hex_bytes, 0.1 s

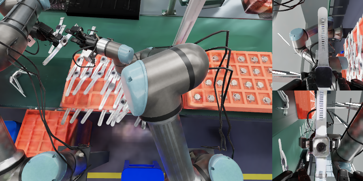R -315 513 503, -90 6 43, -5 -100 3, 50. L -350 515 473, 90 -6 -44, 5 100 -2, 35. Camera 755, 0 92 39, 100 0 0

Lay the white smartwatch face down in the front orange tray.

801804805800800800E63800800800800800800FEF
